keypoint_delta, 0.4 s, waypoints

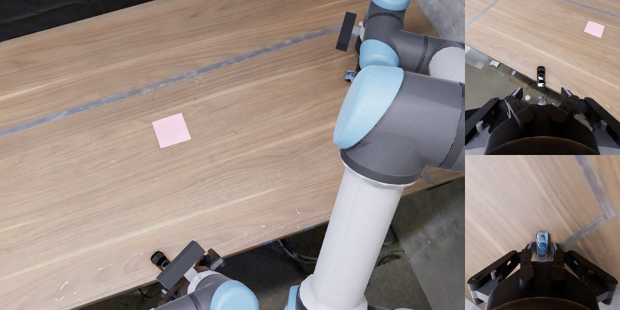R 320 1108 724, 0 100 -1, 31 1 95, 40. L -100 1059 211, -37 86 34, 68 -1 74, 85. Camera 1135, 0 91 41, 100 0 0

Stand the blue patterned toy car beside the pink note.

R500500499503501511495501487 L495509504471500469526499526
